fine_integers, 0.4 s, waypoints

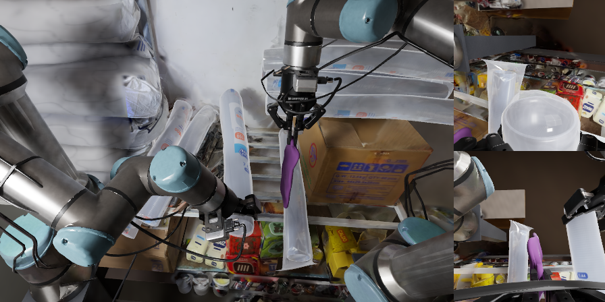R 172 -160 374, -19 -1 -98, 9 100 -2, 9. L 70 -40 194, 29 -41 -87, 4 91 -41, 71. Camera -344 -12 771, 76 1 -65, 1 -100 -1
17203,-16033,37407,-1410,-29465,213,948,7034,-4020,19407,-364,27799,-6098,7066

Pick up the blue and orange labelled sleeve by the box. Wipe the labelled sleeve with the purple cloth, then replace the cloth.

15744,-13812,35772,-1534,-29028,264,1,6709,-3820,20524,-405,27790,-6132,3023
